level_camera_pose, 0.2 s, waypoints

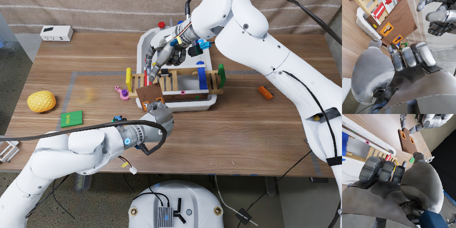R -65 524 395, -31 80 -52, 20 -48 -85, 32, tips -50 -141 234, -47 -182 234, -20 -142 134, 1 -143 131, 21 -149 123. L -56 626 320, -18 50 84, 96 -9 26, 24, tips -65 149 218, -65 184 219, -32 149 122, -11 150 120, 9 156 112. Camera 845, -1 89 46, 100 1 0
R484631349469580448520452415032t500500500i500500500m500500500r500500500l500500500 L486657330482550584596491526024t500500500i500500500m500500500r500500500l500500500

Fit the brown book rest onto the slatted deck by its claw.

R483635346469580448520452415031i500501500 L486656330482550585596491526000
